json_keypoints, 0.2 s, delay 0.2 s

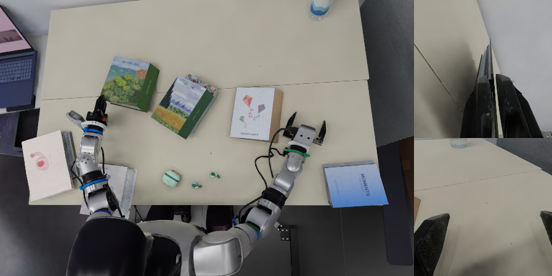R 349 -409 35, 89 -40 -21, -39 -92 5, 82. L 440 262 94, 98 -5 -19, 16 -34 93, 5. Camera 134 -206 870, 19 14 -97, -1 -99 -15
{"right": {"points": [241.4, -361.1, 60.4, 368.6, -361.9, 32.2, 328.6, -455.2, 37.7]}, "left": {"points": [322.7, 267.7, 117.3, 442.3, 257.6, 105.8, 438.3, 265.9, 82.7]}}

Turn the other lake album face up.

{"right": {"points": [241.3, -361.1, 60.4, 368.6, -361.9, 32.1, 328.5, -455.3, 37.6]}, "left": {"points": [322.4, 269.3, 118.8, 441.9, 260.2, 106.9, 438.9, 267.1, 88.3]}}
